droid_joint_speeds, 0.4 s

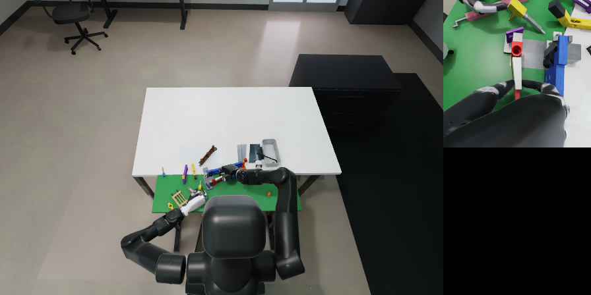R joints -91 -22 122 12 55 8 -21, 494 12 56, -14 48 -86, 93 36 5, 9, tips 3 96 164, 2 128 183, -10 96 122, -27 101 119, -48 106 117. L joints -25 47 -60 -7 131 17 9, 431 135 50, 99 -7 -13, -7 -100 0, 26, tips -4 102 164, -3 147 172, 7 110 114, 24 113 115, 42 111 114. Camera -88 40 1249, 56 -3 -83, -4 -100 1

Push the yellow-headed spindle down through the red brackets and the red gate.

[0.00, 0.00, 0.00, 0.00, 0.00, 0.00, 0.00, 1.00, 0.000, 0.000, 0.000, 0.000, 0.000, 0.000, 0.000, 0.000, 0.000, 0.000, 0.000, 0.000, 0.000, 0.000, 0.000, 0.12, -0.13, 0.31, 0.13, 0.07, -0.15, 0.26, 0.73, 0.000, 0.000, 0.000, 0.000, 0.000, 0.000, 0.000, 0.000, 0.000, 0.000, 0.000, 0.000, 0.000, 0.000, 0.000]
